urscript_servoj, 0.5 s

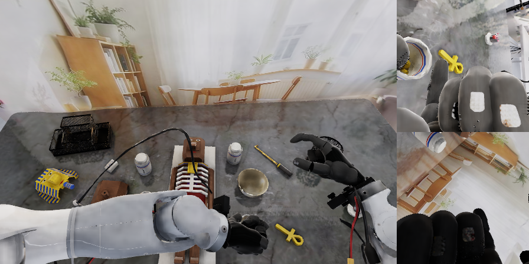R joints -106 -54 98 -95 -2 -25 11, 443 -264 223, 22 97 1, -97 22 12, 59, tips -35 -112 221, -17 -182 209, -6 -114 116, 1 -118 100, 4 -112 83. L joints 41 -67 2 -96 146 -19 22, 327 -152 90, 71 -20 -68, -39 -91 -14, 38, tips -21 144 197, -11 184 190, -14 134 98, -5 130 90, 3 129 80. Camera 98 -12 714, 66 -1 -75, -1 -100 0
servoj([-1.8581, -0.9469, 1.7071, -1.6649, -0.0376, -0.4436, 0.1928]) # right
rq_move(97) # right
set_thumb([-0.035, -0.112, 0.221]) # right
set_index([-0.017, -0.182, 0.209]) # right
set_middle([-0.006, -0.114, 0.116]) # right
set_ring([0.001, -0.118, 0.100]) # right
set_little([0.004, -0.112, 0.083]) # right
servoj([0.7239, -1.1633, 0.0318, -1.6692, 2.5462, -0.3294, 0.3842]) # left
rq_move(151) # left
set_thumb([-0.021, 0.144, 0.197]) # left
set_index([-0.011, 0.184, 0.190]) # left
set_middle([-0.014, 0.134, 0.098]) # left
set_ring([-0.005, 0.130, 0.090]) # left
set_little([0.003, 0.129, 0.080]) # left

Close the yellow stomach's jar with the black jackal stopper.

servoj([-1.8209, -0.9296, 1.6790, -1.6640, -0.1042, -0.4157, 0.1903]) # right
rq_move(93) # right
servoj([0.7066, -1.1590, 0.0161, -1.6931, 2.5304, -0.3529, 0.3896]) # left
rq_move(146) # left
set_index([-0.010, 0.184, 0.190]) # left
set_middle([-0.013, 0.134, 0.098]) # left
